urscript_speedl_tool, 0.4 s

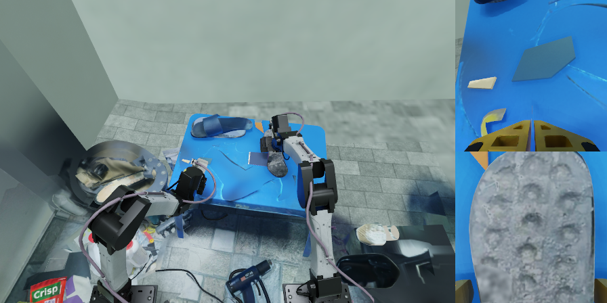R 187 953 697, -4 85 53, 100 1 7, 75. L -144 934 549, 6 54 84, 93 28 -25, 1. Camera 974, -1 82 57, 100 2 0

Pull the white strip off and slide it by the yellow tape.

speedl(in_tool([0.005, 0.000, -0.005, 0.01, 0.02, 0.00]), a=5) # right
rq_move(96) # right
speedl(in_tool([0.002, 0.001, -0.001, 0.00, 0.00, 0.00]), a=5) # left
rq_move(255) # left
